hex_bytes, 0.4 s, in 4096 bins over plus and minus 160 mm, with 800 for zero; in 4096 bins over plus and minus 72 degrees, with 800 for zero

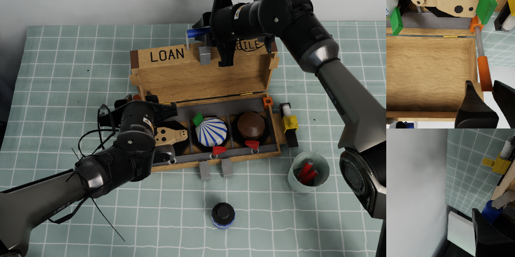R -2 648 468, -54 75 37, 11 50 -86, 16. L -128 718 358, -9 64 76, -99 0 -13, 30. Camera 849, -3 93 38, 100 3 0

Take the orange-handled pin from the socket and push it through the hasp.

800800800800800800FFF8277FE872800800800B10
